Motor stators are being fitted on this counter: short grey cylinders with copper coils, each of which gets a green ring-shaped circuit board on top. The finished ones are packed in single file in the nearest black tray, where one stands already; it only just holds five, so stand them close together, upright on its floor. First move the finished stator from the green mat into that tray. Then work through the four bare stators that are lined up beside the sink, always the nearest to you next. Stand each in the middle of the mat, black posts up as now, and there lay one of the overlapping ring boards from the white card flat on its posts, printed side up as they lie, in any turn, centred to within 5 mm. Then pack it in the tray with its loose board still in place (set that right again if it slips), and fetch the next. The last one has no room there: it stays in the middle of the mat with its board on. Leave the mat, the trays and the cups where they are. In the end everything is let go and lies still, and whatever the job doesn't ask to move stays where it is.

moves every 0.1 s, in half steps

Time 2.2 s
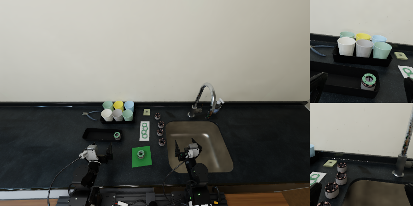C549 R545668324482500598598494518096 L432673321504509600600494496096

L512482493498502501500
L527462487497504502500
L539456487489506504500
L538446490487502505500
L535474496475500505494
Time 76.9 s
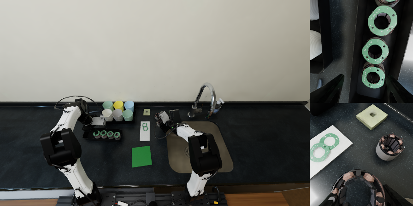C549 R515698369450569552568494573045 L409691355520597512500512401054

R473482425505502501490 L548466507508462493500
R472484419505502501490 L548474503502458492500
R465478423506504503490 L548474503502456492500
R459476429507504505490 L546474504503456494500
R455478429507504505490 L545472502503456494500
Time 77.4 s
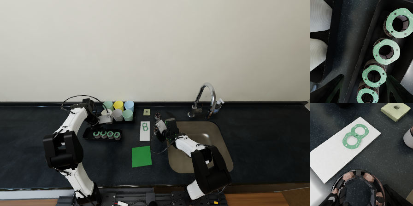C549 R508699351449569551567495574045 L420691357521596516521512403054

R471482454506506503490 L528472500504466495500
R471482457505508504490 L528472500502464496500
R464482454505508504490 L529474502502462496500
R451482438506506506490 L539474503504460495500
R464482458506506506490 L526474501503468498500
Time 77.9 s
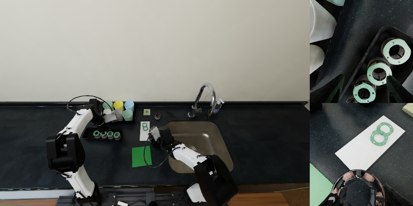C549 R499698339447569550566496575045 L428691357522596519538510408054

R465482463506508506490 L523474500503466498500
R460482458505510504490 L525474504503464498500
R447482443506508506490 L533474502503460498500
R462482462506508506490 L522474501504468500500
R477484476506512506490 L529474502503460498500
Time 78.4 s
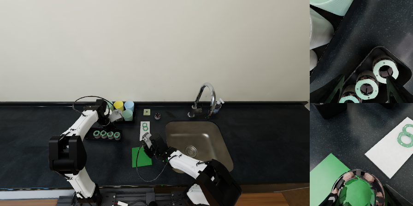C549 R490698328446569549565497576045 L436691358521595521553507415054

R483484487506512506490 L541474507503450498500
R476482479506510506490 L557476507502444496500
R473480476506508506490 L560476505501438495500
R473480476506508506490 L554476506500434493500
R474480478506508506490 L552474507500432493500
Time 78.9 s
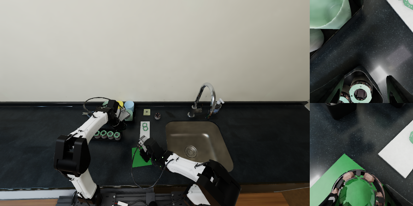C549 R485698323446569549566498575045 L451691358518595524574503433054

R479480484506508506490 L553474509501432495500
R485482490506508506490 L554474513501430495500
R488482495507510505490 L553476520503430494500
R488484495507508505490 L552476530504430495500
R487486494506506503490 L553484536504430495500
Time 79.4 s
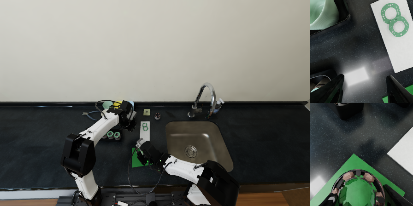C549 R482698319447569549567499575045 L464691357514596525591498458054

R488486495505506504490 L551488537502430496500
R492492498505506504490 L550490538502430496500
R497498502504506502490 L549492541502430496500
R501504502503506501490 L546492545504430495500
R503510501500504500490 L546494545504432495500
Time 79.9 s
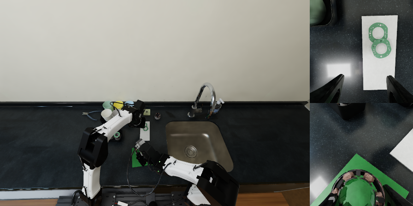C549 R481699318447569549567499574045 L480694362507597525600494496054

R505516501 L545498546504432495500
R507518500499504498490 L546498548505432497500
R509520499 L538502545503438498500
R508518498499504498490 L531504542506442499500
R508516498 L507512533506458503500
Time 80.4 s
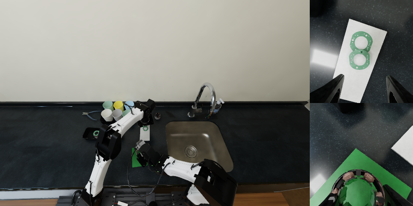C549 R482702317448571548567499574045 L491699368502597523596492528054

R507512500500504500490 L491516524507470508500
R505508501 L480514518507482512500
R504506502 L482504517507488512500
R503508501500502500490 L483504514506490510500
R503508501 L485504513506492510500
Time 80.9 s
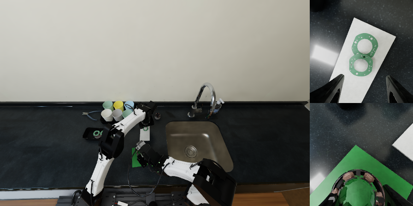C549 R482703317449572547567499574045 L490704369497598521593495535054

R503506501 L485506513505492509500
R504506502 L484508512503494510500
R505506501 L485510511503494510500
R505508501500504500490 L484510512503494510500
R505506501 L484502512505494509500
